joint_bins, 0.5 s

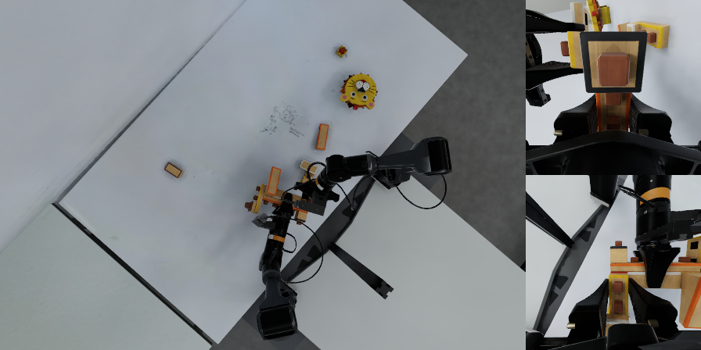R joints 46 81 -57 27 56 -82, 152 -18 136, -8 47 -88, 90 42 15, 31. L joints -38 89 -14 30 -60 -86, 212 22 110, 43 -87 -22, 9 28 -96, 31. Camera 284 52 1340, 3 -3 -100, -75 -66 0

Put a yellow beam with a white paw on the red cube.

123 132 137 136 120 116 0 126 124 124 127 120 120 0
